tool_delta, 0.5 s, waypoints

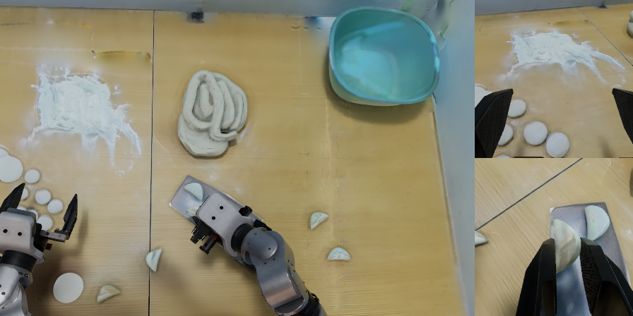R 50 785 94, -59 69 43, 60 1 80, 16. L -203 760 121, 19 32 93, 98 -1 -19, 82. Camera 839, 14 96 25, 99 -15 0

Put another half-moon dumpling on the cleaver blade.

R499505499499500501498 L500500500
